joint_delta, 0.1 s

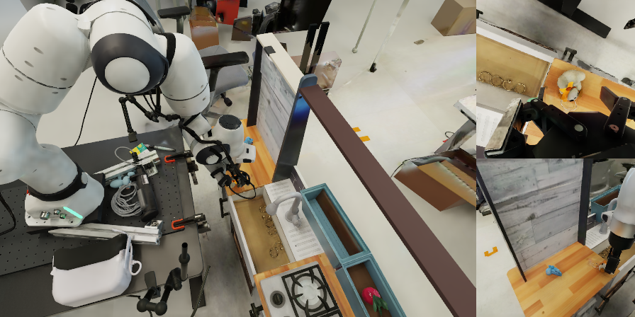R joints 6 50 1 -124 -10 174 -13, 497 78 48, -1 0 -100, -49 87 0, 89. Camera 414 -445 948, 12 56 -82, 98 -20 0

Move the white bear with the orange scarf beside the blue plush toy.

R499531501524503508503500
